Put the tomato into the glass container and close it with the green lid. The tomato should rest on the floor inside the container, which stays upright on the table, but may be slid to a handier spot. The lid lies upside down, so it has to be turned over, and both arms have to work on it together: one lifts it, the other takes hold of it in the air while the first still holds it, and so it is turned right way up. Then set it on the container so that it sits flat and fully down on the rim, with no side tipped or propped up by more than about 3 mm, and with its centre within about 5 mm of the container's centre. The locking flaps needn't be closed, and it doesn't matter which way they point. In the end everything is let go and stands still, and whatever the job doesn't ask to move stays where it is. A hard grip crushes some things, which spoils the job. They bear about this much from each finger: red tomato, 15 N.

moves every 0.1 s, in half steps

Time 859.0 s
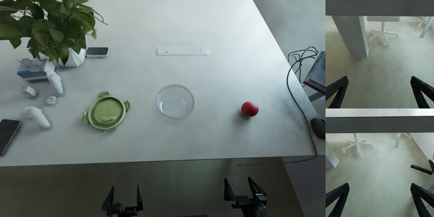C564 R583665249495535594600501505100e599664129 L465667241492536593600501508099e463664120

R500472500496498500500 L500472500496502500500 B500500498
R498446498492496498500 L500444500492504502500
R500390506496496498500 L500388506496508504500
R502360510498494496500 L494358510498510506500
R502346510500494496500 L490346509500510506500
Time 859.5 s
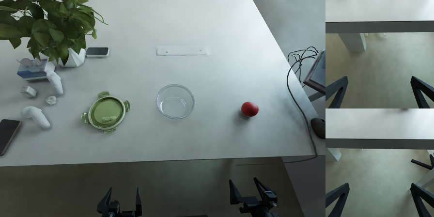C564 R583651248493548588600501507100e602663138 L467653240498550587600501501099e458663129

R502352506496494496500 L492352506496508506500
R510362508494492496500 L481360513496508508500
R521370511494492496500 L477366519494512506500
R543394516484492491500 L459396528486512509500
R549416516476490491500 L450420536481514511500
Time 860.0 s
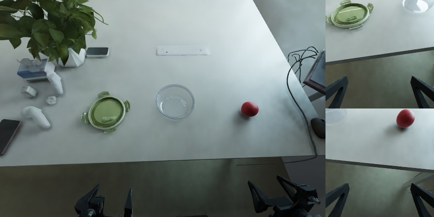C564 R585626248487561578599501515100e609657162 L465627243507561579599504489099e447656153

R561430523476492491500e770282583 L440448543476514509500e307352565
R577456516467488472500e742258554 L430470545467514516500e309324547
R559470515479496477500 L440484531477506517500
R535470518480494491500 L452480536480506509500
R533482512466488494500e555372517 L460484536472514505500e436380531
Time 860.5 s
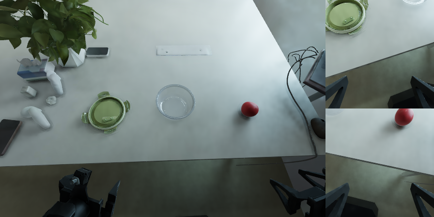C564 R595614251481579559596503527100e652615175 L457618251518578560595502470099e414624166

R559462521483500487500e556374509 L438472537483502511500e439384521
R569456523487504487500 L430472533483498511500
R536486510474492493500 L461490526474510505500
R543476518478496493500e520402505 L456478536480506505500e477404525
R547474514490504494500e520420495 L449480522490496508500
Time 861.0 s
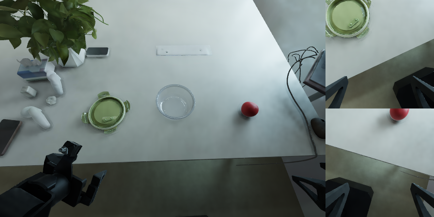C564 R605604255484587546595501531100e660590177 L448610259517587547592502462099e405601172

R530494507496506494500 L455492514490496506500
R506512498 L473496513488504503500e492452510
R500510498 L469486519490500504500e492442510
R502508498e506466496 L461484514492496504500
R500508498e506458494 L469492511492498502500
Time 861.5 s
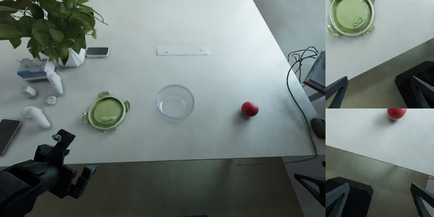C564 R606605255484589543595501531100e661584176 L444608262517591539591501458099e403590175

R516496501500504494500 L475496511492500502500
R506496502 L477490511494500502500e496456504
L474490509494498502500e496456502
Re504460494 L470492505494496504500
Re504462494 L476496503
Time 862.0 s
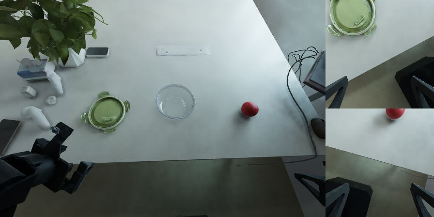C564 R607605255485589544595501530100e662579175 L442607264517593534590500456099e403584177

R510496496 L484500501
L490500500
R496502500 L490498500
R496502498 L490498500
R498504498 L490498500
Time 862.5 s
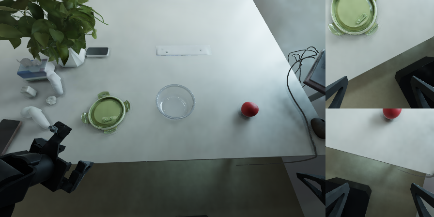C564 R608605255487589544596500530100e662578175 L440607264516593534590500457099e403583177

L494498500
R500496500
hold
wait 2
B505501500
B510502500
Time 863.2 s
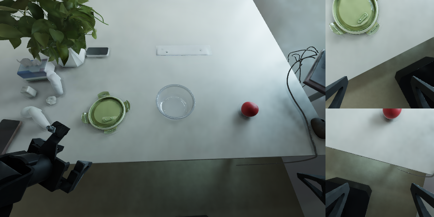C564 R608604255486589544596500529100e662577175 L440607264516593534590500457099e403583176

B515502500
B518503501
B520503500
B520504500
B520504500
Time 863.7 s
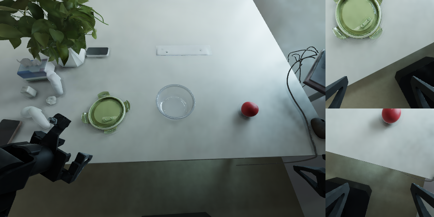C564 R607604260487589544596500529100e662577180 L439607269516593534590500457099e402583182

B520504500
B520504500
B520504500
B520504500
B520504500
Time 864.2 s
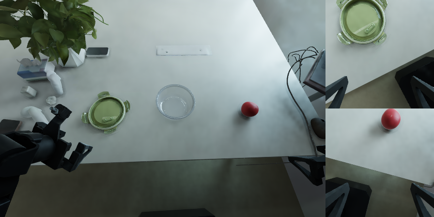C564 R606604266487589544596500529100e660577185 L438607274516593534590500457099e401583187

B520504500
B520504500
B520504500
B520503500
B520503500
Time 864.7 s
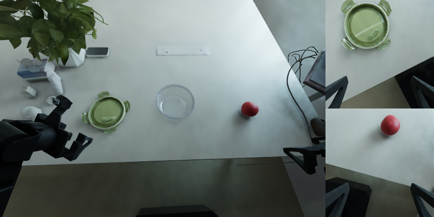C564 R604604272487589544596500529100e659577191 L437607280516593534590500457099e400583193

B520503500
B520504500
B520504500
B520504500
B520504500
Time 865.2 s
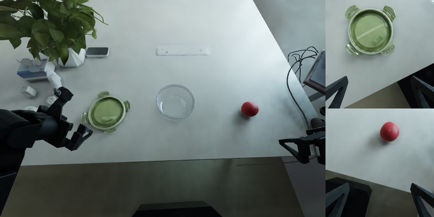C564 R603604279487589544596500529100e658577198 L435607287516593534590500457099e398583200

B520504500
B520504500
B520504500
B520504500
B520504500
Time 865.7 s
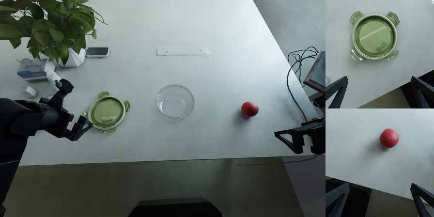C564 R602604284487589544596500529100e657577204 L434607293516593534590500457099e397583206

B520504500
B520504500
B520504500
B521504500
B521504500
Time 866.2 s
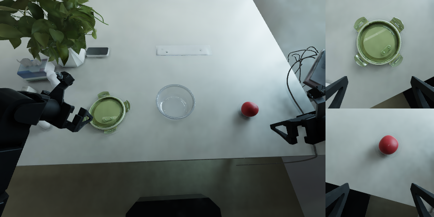C564 R601604291487589544596500529100e655577210 L433607299516593534590500457099e396583212

B521503500
B520503500
B520503500
B520504500
B520504500
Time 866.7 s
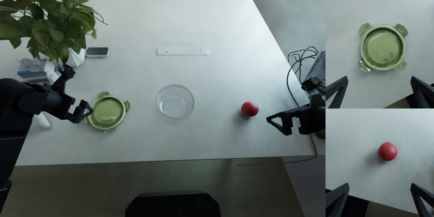C564 R600604297487589544596500529100e654577216 L432607305516593534590500457099e395583218

B520504500
B520504500
B520504500
B520504500
B520504500
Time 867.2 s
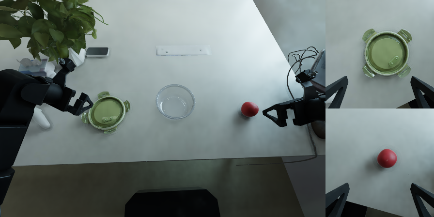C564 R598604303487589544596500529100e653577222 L430607311516593534590500457099e394583224

B520504500
B515503500
B510502500
B506502500
hold
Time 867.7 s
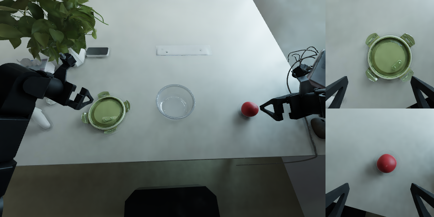C564 R598604307487589544596500529100e652577226 L430607315516593534590500457099e393583228

hold
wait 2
R502514506496500500500 L496520506498502502489
R503530514492498498500 L491538514494502504489
R507550522486500497500 L483562519488500505475
R511564531482504497500e482496531 L489574525486500507481e517486529
